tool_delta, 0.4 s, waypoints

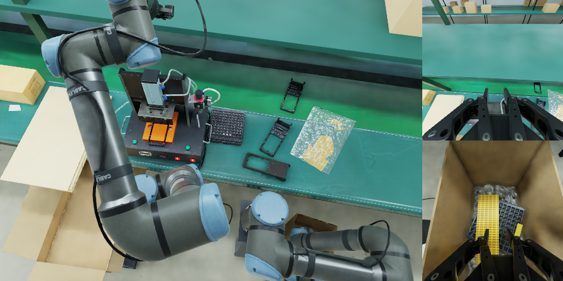R 495 1613 158, 11 93 35, 95 1 -32, 45. L -159 578 721, 8 74 66, 99 0 -12, 40. Camera 1899, 0 88 47, 100 0 0

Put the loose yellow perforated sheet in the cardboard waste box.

R524503414500500500501 L499500500500501500501
